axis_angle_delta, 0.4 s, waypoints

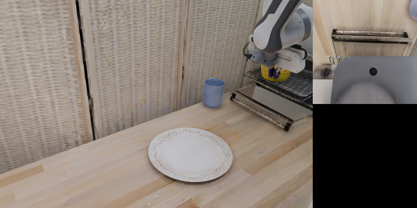R 427 -332 182, 2 -29 -96, 100 3 2, 7. Camera -91 517 566, 73 -47 -50, -54 -84 1

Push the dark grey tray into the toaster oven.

position: -1.1 1.9 -5.0; rotation: -0.80 0.27 -0.53 2.4; gripper: 0.0
